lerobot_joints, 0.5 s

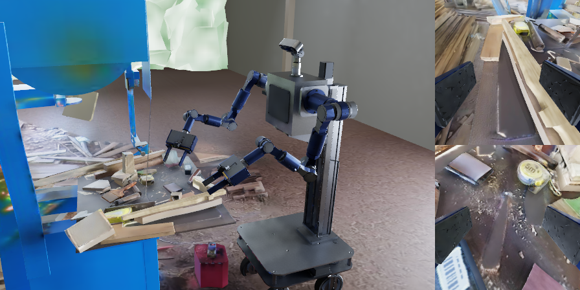R joints -67 77 85 -87 42 72 -46, 604 -195 71, 54 48 -69, 74 -67 12, 85. L joints -89 -108 111 -123 26 67 -4, 566 294 141, 86 -6 -50, -7 -100 1, 72. Camera 1030 1677 860, -32 -88 -34, -94 34 0
{"right_j1.pos": -66.5, "right_j2.pos": 77.1, "right_j3.pos": 84.9, "right_j4.pos": -87.3, "right_j5.pos": 41.7, "right_j6.pos": 71.8, "right_j7.pos": -45.8, "right_grip.pos": 99, "left_j1.pos": -88.8, "left_j2.pos": -108.3, "left_j3.pos": 111.3, "left_j4.pos": -123.1, "left_j5.pos": 26.4, "left_j6.pos": 66.7, "left_j7.pos": -4.3, "left_grip.pos": 83}

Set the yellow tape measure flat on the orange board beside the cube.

{"right_j1.pos": -67.8, "right_j2.pos": 96.6, "right_j3.pos": 87.6, "right_j4.pos": -78.1, "right_j5.pos": 9.9, "right_j6.pos": 47.4, "right_j7.pos": -22.2, "right_grip.pos": 100, "left_j1.pos": -89.2, "left_j2.pos": -108.5, "left_j3.pos": 111.5, "left_j4.pos": -123.0, "left_j5.pos": 26.3, "left_j6.pos": 67.3, "left_j7.pos": -4.3, "left_grip.pos": 84}
